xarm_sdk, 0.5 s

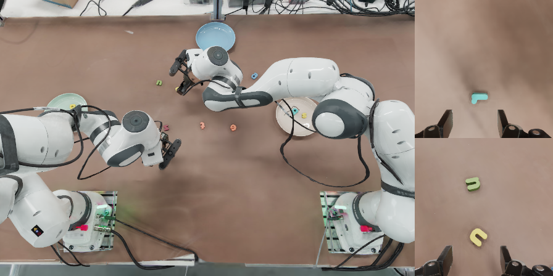R 541 157 65, 22 43 -87, 88 -47 0, 55. L 213 242 72, 0 0 -100, -87 49 0, 53. Camera -53 29 1036, 33 2 -94, 0 -100 -2
right.set_servo_cartesian([540.7, 157.1, 64.9, -179.7, -29.0, 62.1])
right.set_gripper_position(551)
left.set_servo_cartesian([213.3, 242.1, 72.3, 179.9, -0.1, -119.1])
left.set_gripper_position(530)

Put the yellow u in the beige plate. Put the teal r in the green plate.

right.set_servo_cartesian([553.7, 180.5, 28.6, -179.5, -27.7, 61.9])
right.set_gripper_position(549)
left.set_servo_cartesian([204.3, 241.4, 27.5, 180.0, 0.1, -121.7])
left.set_gripper_position(526)
